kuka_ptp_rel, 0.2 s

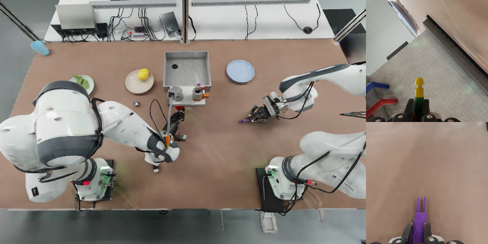R joints -56 27 48 -154 45 144 -155, 305 -391 18, -19 73 -65, 97 25 0, 15. L joints -70 31 -5 -140 133 99 -42, 336 34 109, 89 -45 -8, 23 59 -77, 10. Camera -54 20 937, 35 1 -94, -1 -100 -1

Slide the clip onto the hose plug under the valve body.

R: PTP_REL {A1 -0.81, A2 0.50, A3 0.49, A4 -0.07, A5 -0.55, A6 0.35, A7 0.31}
R: GRIP(0.0)
L: PTP_REL {A1 0.66, A2 1.02, A3 -1.17, A4 1.37, A5 -0.90, A6 -0.94, A7 -6.81}
L: GRIP(0.0)
